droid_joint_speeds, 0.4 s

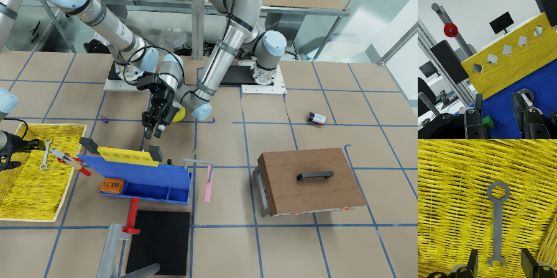R joints 56 -63 94 -109 -103 -46, 509 -633 76, -31 -6 -95, 21 -98 -1, 51. L joints -135 -132 -101 48 126 27, 548 -131 275, 99 -14 -7, -16 -85 -51, 36. Camera 860 13 813, -48 5 -87, 1 100 5

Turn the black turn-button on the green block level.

[0.00, 0.00, 0.00, 0.00, 0.00, 0.00, 0.43, 0.17, 0.01, -0.18, -0.07, -0.15, -0.95, 0.59]
